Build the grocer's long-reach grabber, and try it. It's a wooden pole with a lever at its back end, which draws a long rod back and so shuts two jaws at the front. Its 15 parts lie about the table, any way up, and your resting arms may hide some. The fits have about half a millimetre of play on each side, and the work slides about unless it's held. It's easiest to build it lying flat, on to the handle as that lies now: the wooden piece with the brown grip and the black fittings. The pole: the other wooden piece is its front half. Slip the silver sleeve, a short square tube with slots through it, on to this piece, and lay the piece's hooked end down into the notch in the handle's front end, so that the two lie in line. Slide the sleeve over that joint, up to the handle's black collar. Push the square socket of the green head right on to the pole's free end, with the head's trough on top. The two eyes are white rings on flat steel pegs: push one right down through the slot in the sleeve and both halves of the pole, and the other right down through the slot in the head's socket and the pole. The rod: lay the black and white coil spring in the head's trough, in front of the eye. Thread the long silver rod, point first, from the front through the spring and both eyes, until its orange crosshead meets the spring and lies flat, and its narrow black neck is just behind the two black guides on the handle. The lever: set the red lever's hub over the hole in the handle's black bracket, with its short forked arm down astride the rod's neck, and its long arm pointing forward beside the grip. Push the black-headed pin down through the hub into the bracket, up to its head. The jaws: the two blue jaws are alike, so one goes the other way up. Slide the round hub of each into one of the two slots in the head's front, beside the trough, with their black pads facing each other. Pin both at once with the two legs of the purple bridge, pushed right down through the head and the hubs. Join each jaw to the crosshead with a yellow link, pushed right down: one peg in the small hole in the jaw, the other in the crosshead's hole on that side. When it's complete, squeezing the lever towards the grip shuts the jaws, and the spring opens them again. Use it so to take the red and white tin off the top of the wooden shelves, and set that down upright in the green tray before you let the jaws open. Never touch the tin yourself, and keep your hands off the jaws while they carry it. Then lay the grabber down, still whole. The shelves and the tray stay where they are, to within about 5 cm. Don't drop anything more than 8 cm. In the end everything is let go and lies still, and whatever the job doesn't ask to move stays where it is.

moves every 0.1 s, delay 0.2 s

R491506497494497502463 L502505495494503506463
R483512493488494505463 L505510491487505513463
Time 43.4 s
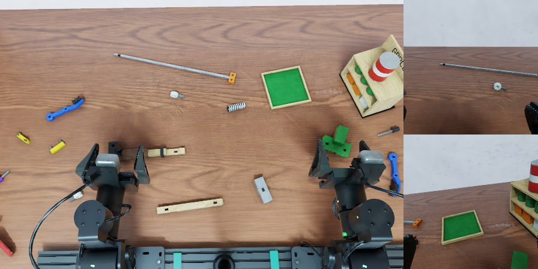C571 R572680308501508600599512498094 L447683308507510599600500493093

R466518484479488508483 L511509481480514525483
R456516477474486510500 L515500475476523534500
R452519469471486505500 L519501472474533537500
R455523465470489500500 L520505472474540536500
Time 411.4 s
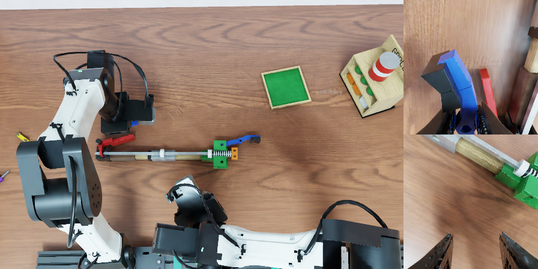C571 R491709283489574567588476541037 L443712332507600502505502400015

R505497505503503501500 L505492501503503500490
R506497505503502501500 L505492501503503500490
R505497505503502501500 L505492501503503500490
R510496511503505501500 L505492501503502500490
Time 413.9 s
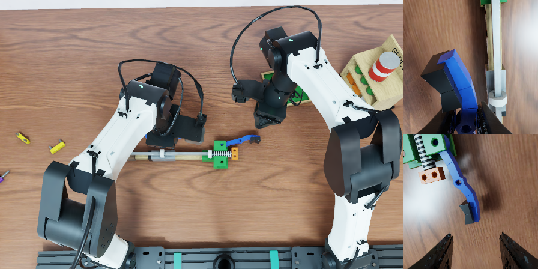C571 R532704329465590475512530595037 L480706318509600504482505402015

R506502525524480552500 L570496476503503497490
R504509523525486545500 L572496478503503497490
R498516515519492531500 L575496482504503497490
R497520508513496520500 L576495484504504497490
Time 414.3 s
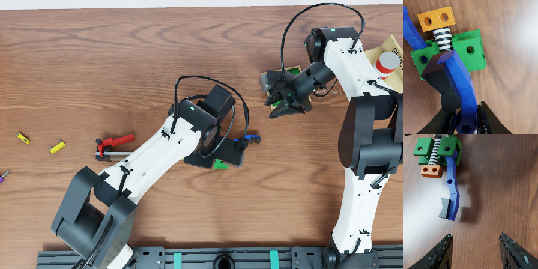C571 R536706337430567477480512597037 L503707306511599502472505404015

R498513501506498511500 L572496485504503498490
R500508497501500507500 L568498486503503498490
R501506497499501505500 L543505492502501502490
R502506497498501504500 L522512498501499505490
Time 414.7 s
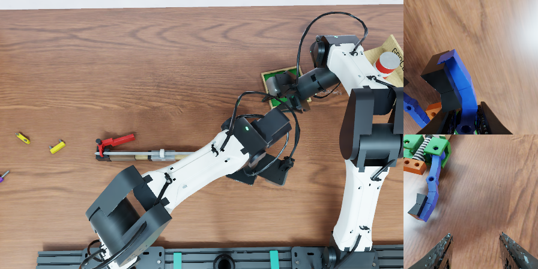C571 R535709340422560481474496597037 L528707298513599503463508407015

R503507497498501503500 L502516505500498507490
R503507497498502503500 L495517510501498507490
R503506497498502502500 L495511510501499505490
R503506497498502502500 L497507509502499504490
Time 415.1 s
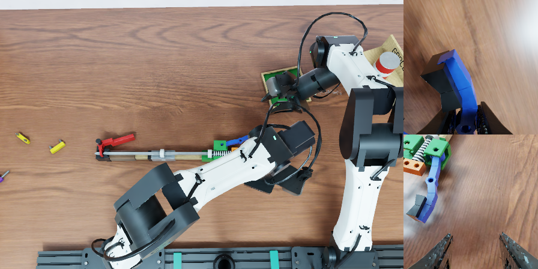C571 R534709340421559481474496596037 L531713296506600500462503408015

R503506496497502502500 L498503509502499503490
R503505496497502502500 L499501508
R503505496497502502500 L501500508
R503505496497502502500 L502499508
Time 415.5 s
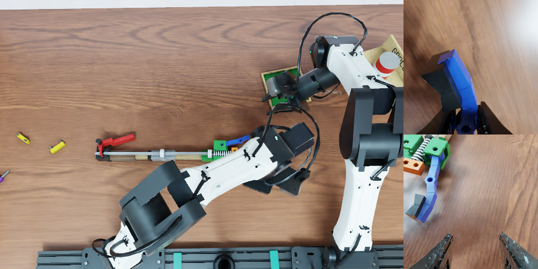C571 R534709340421559482474495596037 L530715296503600500462502408015

R503505496497502502500 L502499508
R503506496497502502500 L502499508
R503505498498502502500 L502499508
R503503500 L502499507
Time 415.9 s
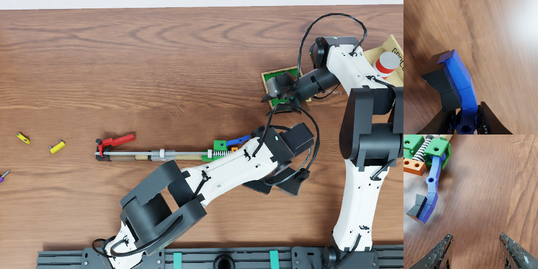C571 R534710339421558481474497597037 L529716296503600501462502408015

R503503500 L502498507
R502503500 L503497507
R503503500 L502498506
R502503499 L501498506
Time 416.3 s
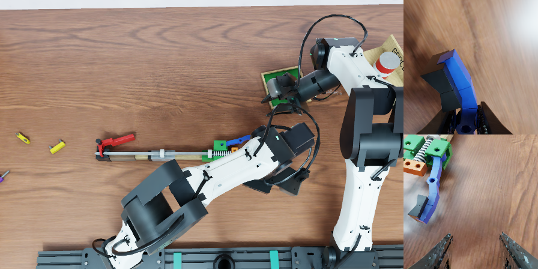C571 R534710339420558481475496597037 L530716296502600501462502408015

R502503499 L501498505
R502503499 L501498505
R503503500 L501499505
R502503500 L501498505
R502502500 L501499505
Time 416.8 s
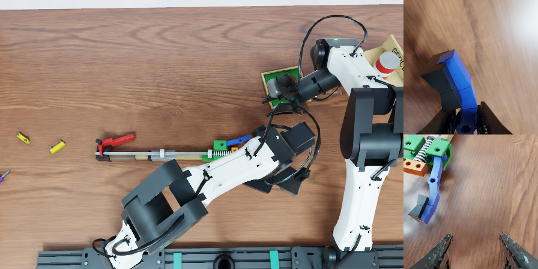C571 R535710339420557481475497597037 L530715297502600501462502408015

R501502500 L501498505
R501502500 L501498505
R502502500 L501498505
R502502500 L501499505
R502502500 L501499505
R501502500 L501499504
R501502500 L501499504
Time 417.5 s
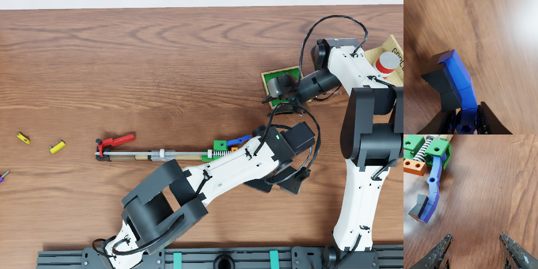C571 R535710339420557482475497597037 L530715297502600501462502408015

R501502500 L501499503
R501502499 L501499503
R501502500 L501499503
R501502499 L501499503
R501502499 L501499503
R501502499 L501499503
L500499503
L500500502
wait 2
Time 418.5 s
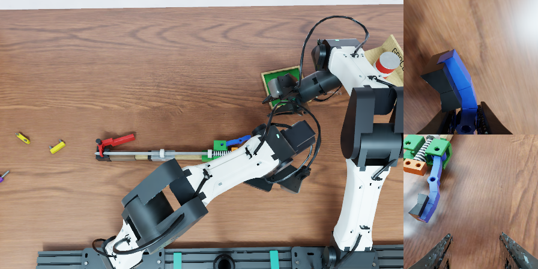C571 R535710339420557482476497597037 L530715298503600502462503407015

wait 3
L499500500
L499501500499500500490
L497502500497499502490
L496504500496499503490
L498504500496499502490
L499503499497499501490
hold
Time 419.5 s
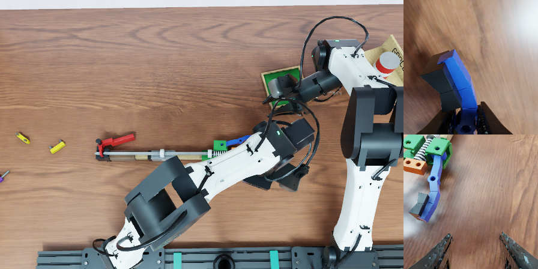C571 R535710339420557482476497597037 L528716298499600500464499407015

L501500498
L501500498
L501500498
L501501497
L501500497
L501500497
L501500497
L501501497
L501500497
L501500497
L501500497
L501501497
L501500498
L501501498
L501500498
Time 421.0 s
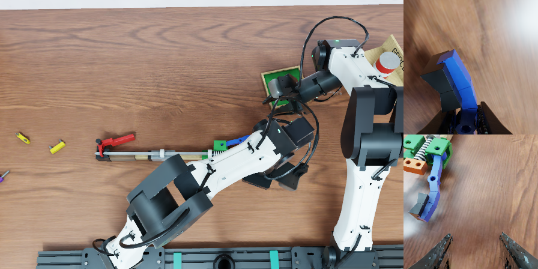C571 R535710339420557482476497597037 L528717299498600499464499407015

L501500498
L501500498
L501500498
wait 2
L499502502497499499490
L498503504496498499490
L497504507495497499490
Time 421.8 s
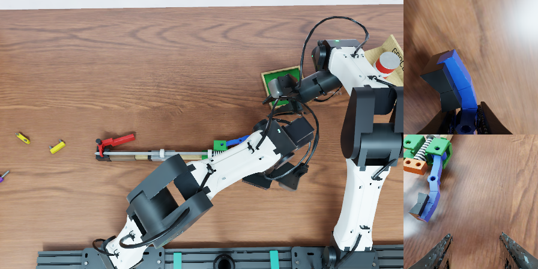C571 R535710339420557482476497597037 L528717298499600498464498407015

L499503504497498499490
hold
L502500498
L502500498
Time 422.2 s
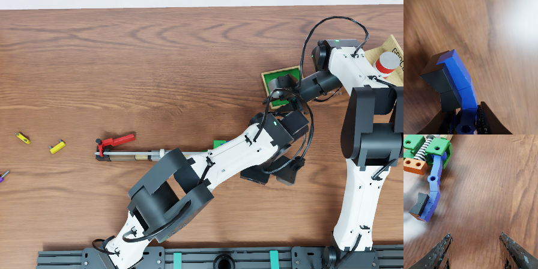C571 R535710339420557482476497597037 L527718300499600495468495405015

L503498496501502499490
L504497494502503500490
L505496491503504500490
L504496493504504500490
L503496493503504500490
L500496495503503500490
L500496497503502500490
